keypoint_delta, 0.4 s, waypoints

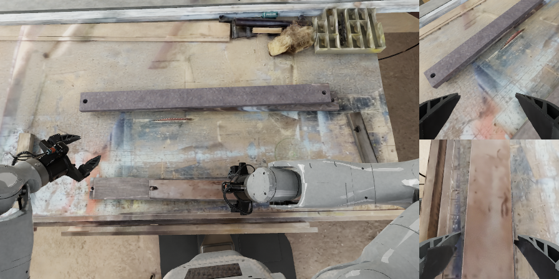R 44 870 46, -40 92 0, 2 1 100, 79. L -388 768 163, 34 77 53, 73 14 -67, 79. Camera 911, -3 97 24, 100 3 0

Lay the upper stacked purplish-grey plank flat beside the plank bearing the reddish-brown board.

R561392600515507505514506496 L501500502499502499500502500
